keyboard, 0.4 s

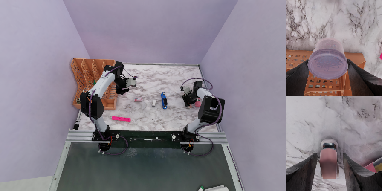R 407 921 453, -12 97 22, 86 -1 50, 42. L -146 785 500, 35 93 4, 2 3 -100, 60. Camera 939, 2 86 50, 100 -2 0

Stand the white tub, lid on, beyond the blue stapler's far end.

R> r12 L> d36 f12 w25 k2 q8 j1 x11
